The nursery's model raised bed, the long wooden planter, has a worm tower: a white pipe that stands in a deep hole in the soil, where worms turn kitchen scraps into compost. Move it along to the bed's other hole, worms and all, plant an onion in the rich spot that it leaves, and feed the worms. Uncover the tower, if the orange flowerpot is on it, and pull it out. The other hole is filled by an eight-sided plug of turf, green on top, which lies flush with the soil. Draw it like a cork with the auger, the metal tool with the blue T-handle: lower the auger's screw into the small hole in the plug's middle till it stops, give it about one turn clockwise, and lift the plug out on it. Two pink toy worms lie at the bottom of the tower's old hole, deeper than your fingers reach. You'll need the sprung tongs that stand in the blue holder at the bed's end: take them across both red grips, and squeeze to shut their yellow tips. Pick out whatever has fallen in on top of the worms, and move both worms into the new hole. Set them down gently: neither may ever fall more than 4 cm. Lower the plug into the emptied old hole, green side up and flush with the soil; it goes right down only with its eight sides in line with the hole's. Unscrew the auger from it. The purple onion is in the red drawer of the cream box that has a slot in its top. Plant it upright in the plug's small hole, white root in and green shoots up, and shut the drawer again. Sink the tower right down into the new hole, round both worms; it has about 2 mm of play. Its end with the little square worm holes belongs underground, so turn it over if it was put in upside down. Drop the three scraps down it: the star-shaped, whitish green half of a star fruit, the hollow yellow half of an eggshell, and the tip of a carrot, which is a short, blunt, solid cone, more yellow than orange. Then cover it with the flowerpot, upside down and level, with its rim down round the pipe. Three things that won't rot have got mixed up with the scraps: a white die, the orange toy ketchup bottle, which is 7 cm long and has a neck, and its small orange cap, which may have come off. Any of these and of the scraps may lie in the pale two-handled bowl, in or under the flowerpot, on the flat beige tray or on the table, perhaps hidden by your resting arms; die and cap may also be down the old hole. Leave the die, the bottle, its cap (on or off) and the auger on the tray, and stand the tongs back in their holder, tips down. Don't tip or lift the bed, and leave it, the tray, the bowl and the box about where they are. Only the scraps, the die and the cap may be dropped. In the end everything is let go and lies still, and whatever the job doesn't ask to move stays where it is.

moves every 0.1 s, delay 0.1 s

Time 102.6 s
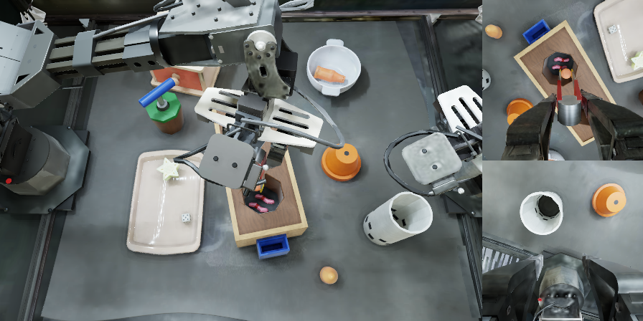C569 R569623292499600500535501406044 L499619295495597478407503536025

L455499500499501499504
L453510500499502499500
L453519500500502500490
L455533500
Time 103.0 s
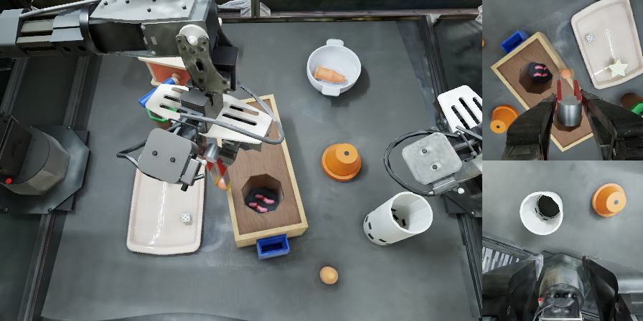C569 R569623292499600500535501406044 L484620296495597478407504537025

L456541499500502500504
L458547499
L460550498500502501490
L473546497
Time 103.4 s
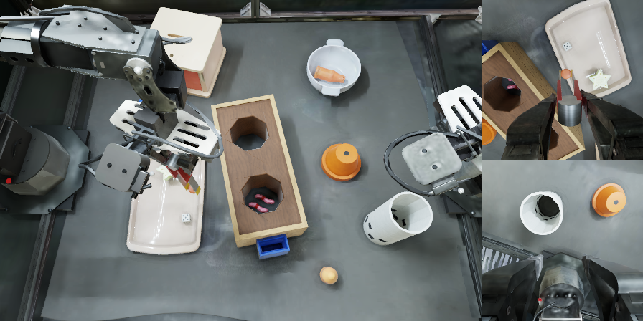C569 R569623292499600500535501406044 L468633297496597478408505538025

L487541497500501502504
L496531496
L498525495500501502490
L498518495
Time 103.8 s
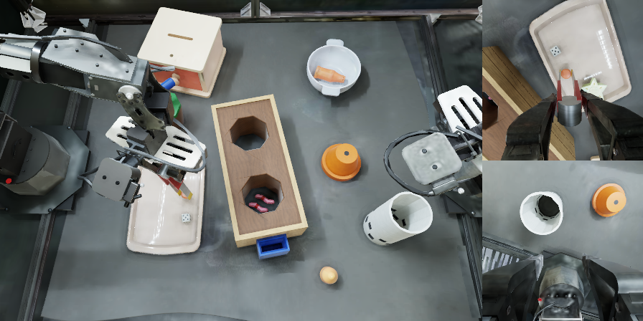C569 R569623292499600500535501406044 L464644298497598478408506538025

L499512495499501502504
L499509495500502503500
L499508496500501503490
L499508496500501503490
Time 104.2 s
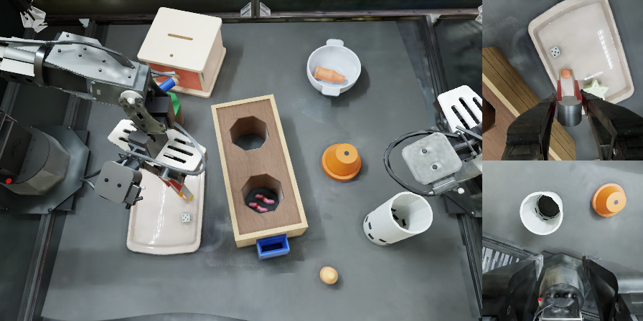C569 R569623292499600500535501406044 L464645297497598478408506539025

L499508495500501503504
L499507496
L499508496500501503490
L499508496
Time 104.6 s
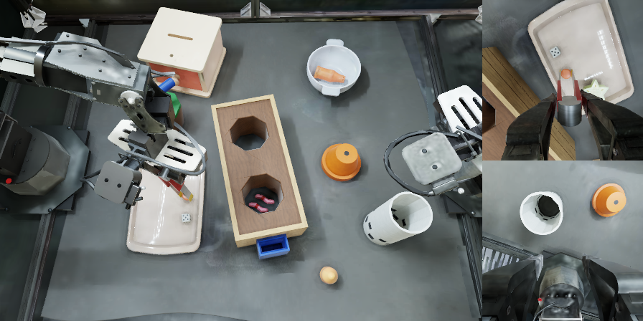C569 R569623292499600500535501406044 L464645297497598478408506539025

L499508496500501503504
L499508496500501503500
L499508496500501503490
L499508496500501503490
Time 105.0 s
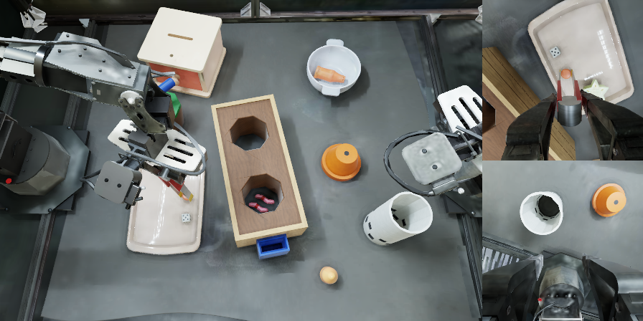C569 R569623292499600500535501406044 L464645297497598478408506539025

L499512496500501503504
L499515496500501503500
L498514496500501503490
L498512495499501503490
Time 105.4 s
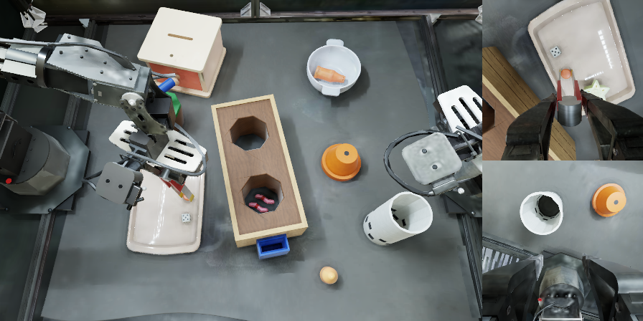C569 R569623292499600500535501406044 L464646297498598478408506539025

L498510495499501503504
L499509496500501503500
L499509496500501503500
L499508496500501503490
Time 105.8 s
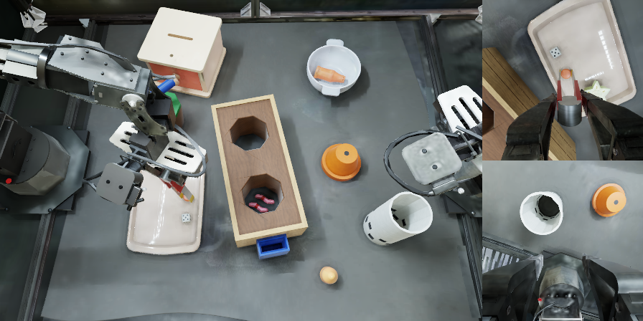C569 R569623292499600500535501406044 L464647297498598478408507539025

L499509497500501503490
L499509496500501503504
L499509496500501504500
L498509496500501504500
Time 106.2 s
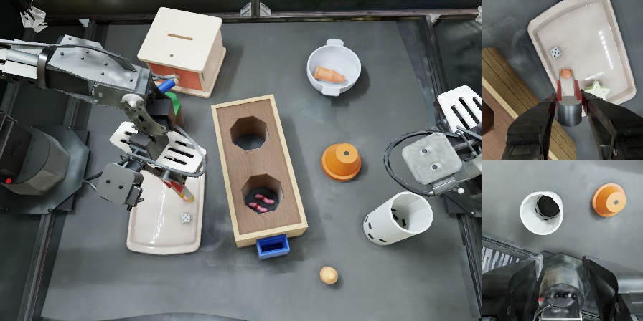C569 R569623292499600500535501406044 L464647297498598478408506539025

L499508497500501503490
L499507496
L499508496500501503504
L499507496
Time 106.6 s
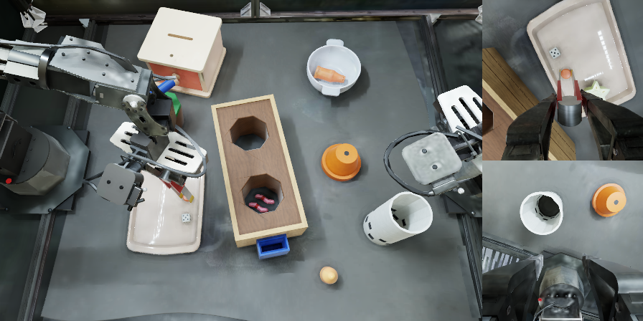C569 R569623292499600500535501406044 L464647297497597478408506539025

L499507496500501502490
L498508496500501503490
L499507496500501503504
L499507496
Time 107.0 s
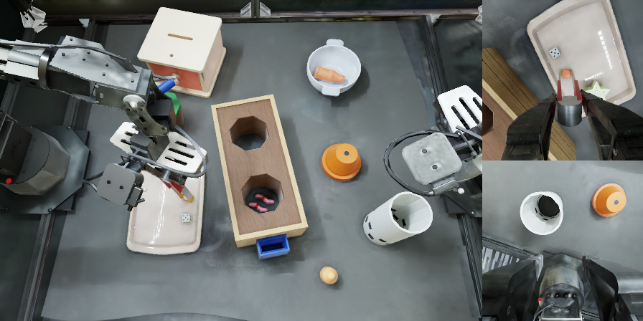C569 R569623292499600500535501406044 L464647297497597478408506539025

L499507496500501503500
L499507496500501503490
L500507497
L499507496500501503504
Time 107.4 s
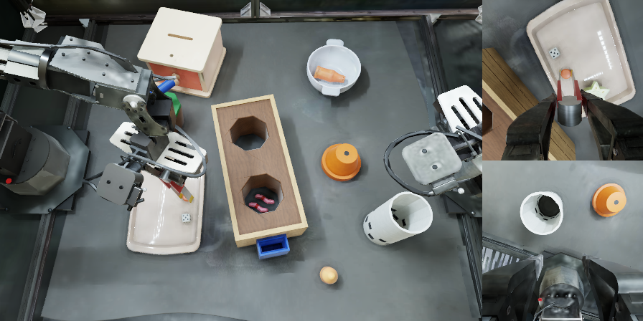C569 R569623292499600500535501406044 L463647297497597478408506539025

L500507496
L500507496500501502514
L500507496
L500507497500501503495
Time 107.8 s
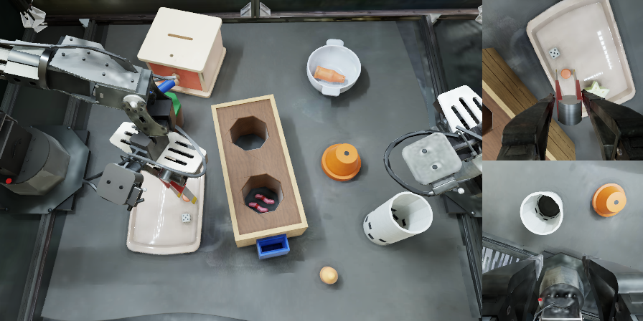C569 R569623292499600500535501406044 L463647297497597478408506539033

L499507496500501503488
L499508496500501503492
L500507496
L499507497
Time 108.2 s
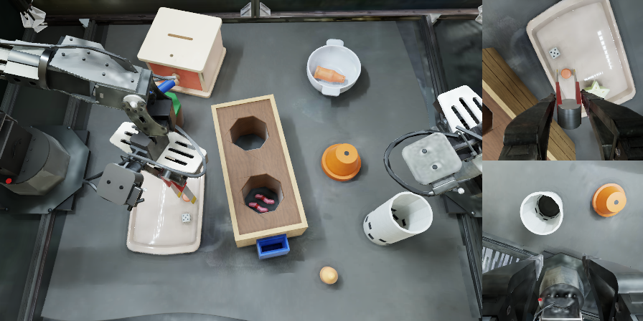C569 R569623292499600500535501406044 L463647297497597478408506539028

L499507497
L499507496500501503507
L499507496
L500507496
L500507496
L500496496
L500485496
L501466497
L503451496
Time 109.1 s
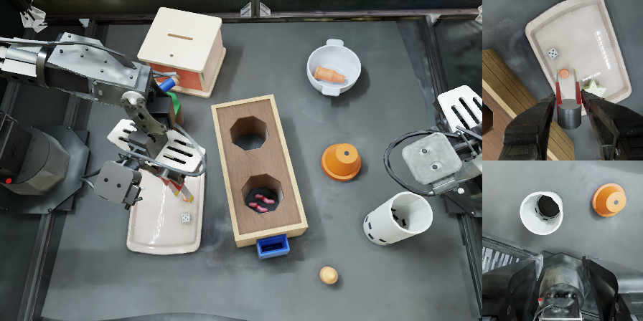C569 R569623292499600500535501406044 L463644297495597478408504540028

L503443496
L503442496
L509455497500493502500
L518469497500486502500
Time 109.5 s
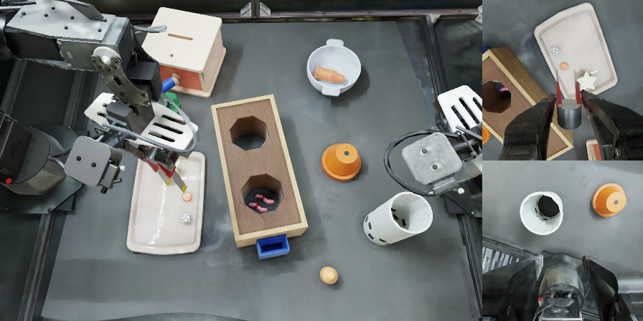C569 R569623292499600500535501406044 L463625297495597478408504538028

L534486496500472502500
L546498496499461502500
L556503497499453501500
L561504498499450501500
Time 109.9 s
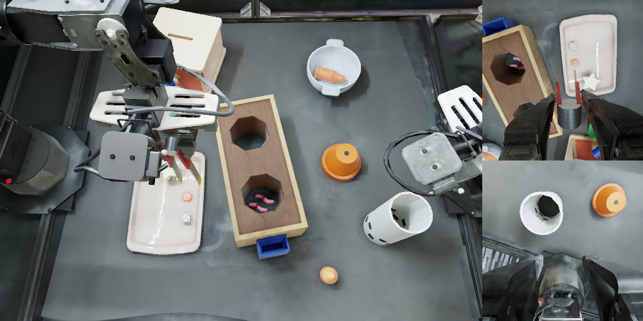C569 R569623292499600500535501406044 L474618297503597477400503500028

L563504499500448501500
L563505498500448501500
L557505496500454500500
L553506495500459499500
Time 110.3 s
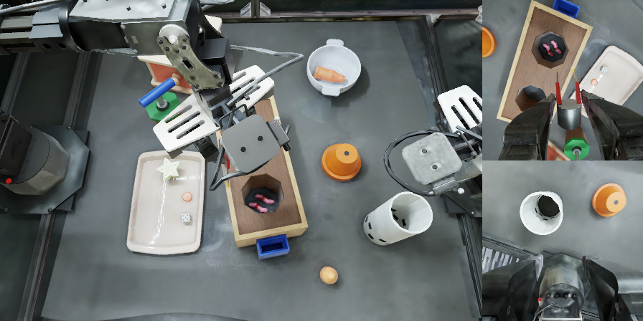C569 R569623292499600500535501406044 L494618298516597483422502437028

L537518494501473500500
L525530495501484500500
L514542494501494499500
L507553495
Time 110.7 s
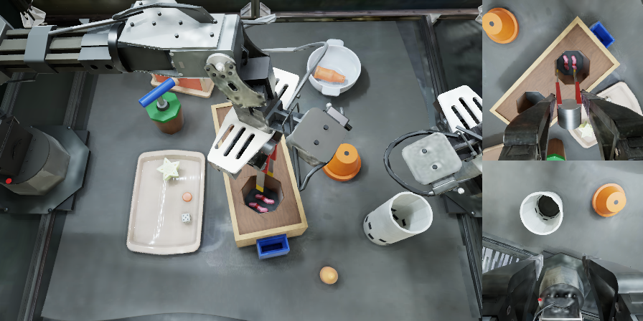C569 R569623292499600500535501406044 L505623298522597489447502415028

L504550494
L502541495
L502527495
L502516494
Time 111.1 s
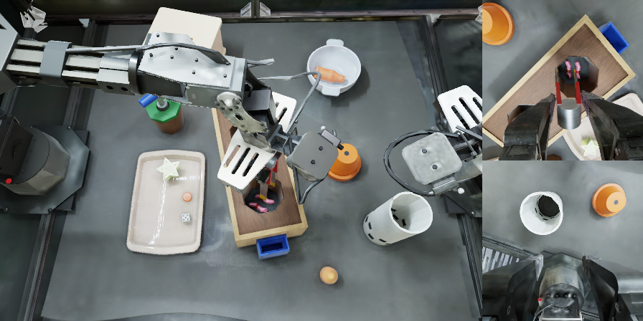C569 R569623292499600500535501406044 L507636298523597489448502414028

L502509494
L502508494
L502508494
L502508495
L502508495
L501508495
L501508495
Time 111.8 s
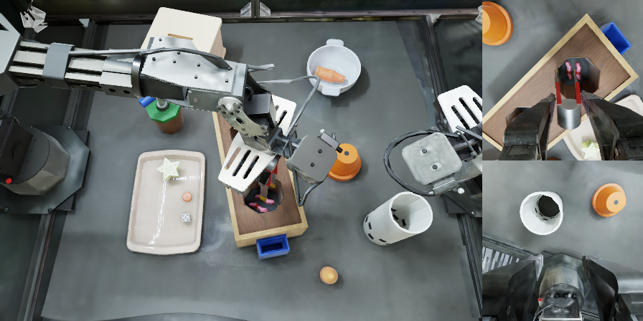C569 R569623292499600500535501406044 L507638298522597489448502414028

L501505496
L501504497
L501504497
L501504497
L502504497
L501504497
L501504497
L501503497
L501504497
L501504496
L501503497
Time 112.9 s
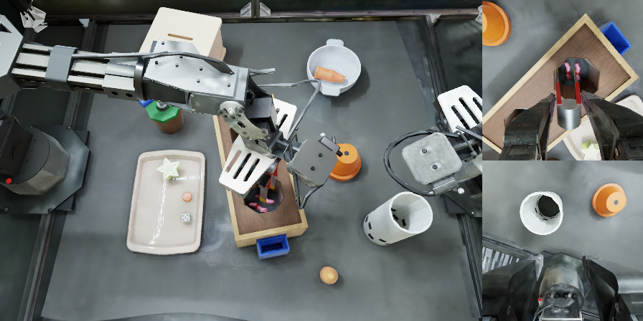C569 R569623292499600500535501406044 L507639297522597489448502415028

L501503498
L501503499
L501502499
L501503498
L501502498
L501502498
L501501498
L501501498
L501501498
L501501498
L501500498
